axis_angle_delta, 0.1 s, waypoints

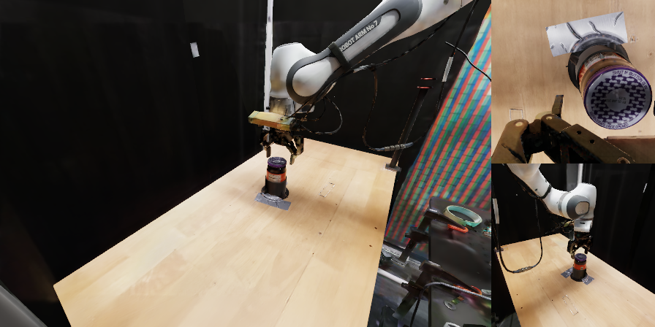R 656 111 138, -2 0 -100, 100 7 -2, 87. Camera 343 647 469, 58 -66 -49, -75 -66 -1

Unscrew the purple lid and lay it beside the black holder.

position: 0.9 0.2 -1.0; rotation: 0.14 -0.99 -0.01 1.2
